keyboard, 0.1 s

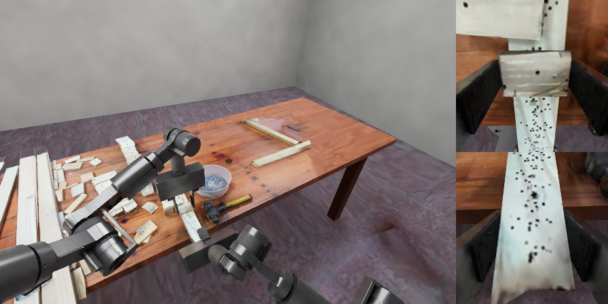R -96 679 434, -35 67 65, 88 0 47, 46. L -164 653 555, 0 100 0, 88 0 48, 56. Base. Camera 702, 0 58 81, 100 0 0

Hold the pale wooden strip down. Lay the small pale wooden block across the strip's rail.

R> x46 L> x34
